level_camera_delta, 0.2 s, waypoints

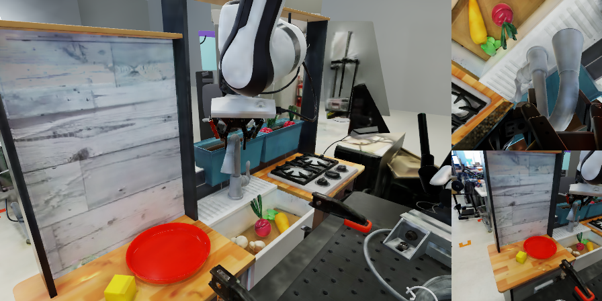R 25 224 670, -1 94 33, -100 0 -2, 44. Camera 416, 0 34 94, 100 0 0

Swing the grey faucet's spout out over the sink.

R524498499501473500499
